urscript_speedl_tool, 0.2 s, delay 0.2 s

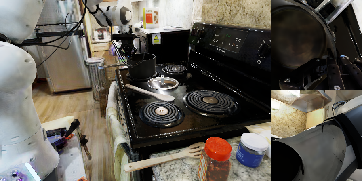R -64 297 1032, 0 100 -1, -96 0 30, 5. Camera 394, -3 45 89, 100 6 0

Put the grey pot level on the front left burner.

speedl(in_tool([-0.002, 0.001, 0.001, -0.01, 0.01, 0.00]), a=5)
rq_move(118)
